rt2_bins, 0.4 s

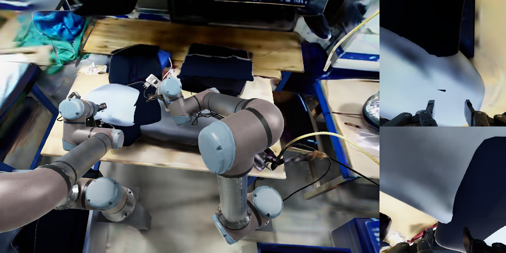R 521 165 151, 49 30 -82, -43 90 7, 46. L 414 465 154, 57 14 -81, -33 94 -7, 46. Camera -182 -9 1041, 51 1 -86, 5 -100 2

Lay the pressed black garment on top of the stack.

0 128 128 120 128 128 128 123 129 128 119 128 128 128 121
